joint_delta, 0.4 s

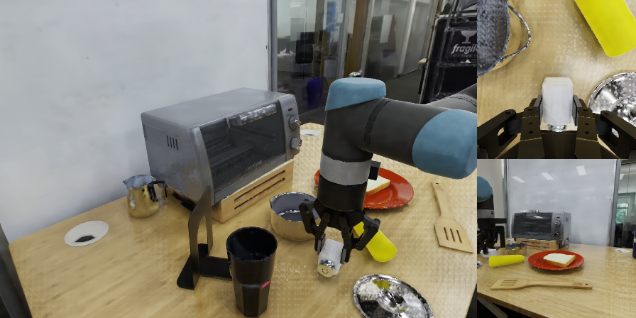R joints -186 -95 136 -131 -90 67, 370 98 50, 0 0 -100, -96 -29 0, 34. Camera 168 490 423, 69 -59 -41, -65 -76 -2

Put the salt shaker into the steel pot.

R488459408634500327466
